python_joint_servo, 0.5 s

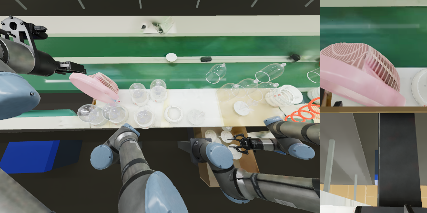R joints -158 -116 -123 -93 111 8, 43 -517 13, 2 90 -44, -100 1 -3, 47. L joints -44 -53 -111 -85 71 42, 370 373 418, 46 1 -89, 1 -100 -1, 88. Camera 87 7 766, 32 -1 -95, -2 -100 1
right.servo_j([-2.762, -2.027, -2.149, -1.618, 1.932, 0.144])
right.gripper.move(0.047)
left.servo_j([-0.761, -0.926, -1.943, -1.491, 1.240, 0.737])
left.gripper.move(0.088)

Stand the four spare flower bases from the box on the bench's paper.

right.servo_j([-2.937, -2.219, -1.984, -1.571, 1.635, 0.936])
right.gripper.move(0.037)
